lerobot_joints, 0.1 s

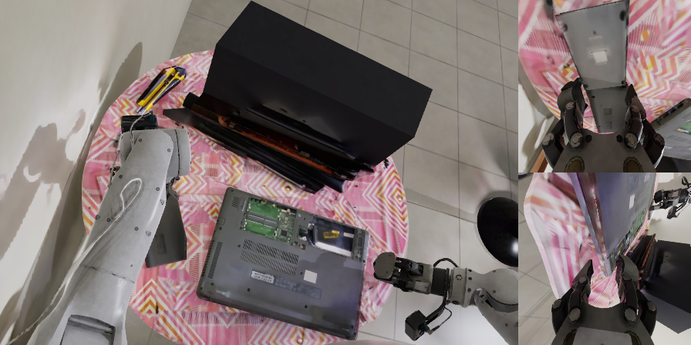R joints -118 -28 91 -88 -147 13 -52, 255 -326 34, 34 76 -56, 35 45 82, 42. L joints 56 -85 -66 -71 74 25 -81, 474 162 14, 18 0 -98, 9 -100 1, 71. Camera 151 201 868, 36 -29 -89, -11 -96 27
{"right_j1.pos": -117.9, "right_j2.pos": -28.5, "right_j3.pos": 90.6, "right_j4.pos": -88.1, "right_j5.pos": -146.6, "right_j6.pos": 12.8, "right_j7.pos": -51.9, "right_grip.pos": 35, "left_j1.pos": 55.6, "left_j2.pos": -84.7, "left_j3.pos": -66.1, "left_j4.pos": -70.9, "left_j5.pos": 73.7, "left_j6.pos": 24.9, "left_j7.pos": -81.3, "left_grip.pos": 59}

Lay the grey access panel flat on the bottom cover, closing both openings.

{"right_j1.pos": -117.9, "right_j2.pos": -28.5, "right_j3.pos": 90.6, "right_j4.pos": -88.1, "right_j5.pos": -146.6, "right_j6.pos": 12.8, "right_j7.pos": -51.9, "right_grip.pos": 35, "left_j1.pos": 60.7, "left_j2.pos": -81.6, "left_j3.pos": -64.3, "left_j4.pos": -78.0, "left_j5.pos": 72.8, "left_j6.pos": 20.7, "left_j7.pos": -79.5, "left_grip.pos": 56}
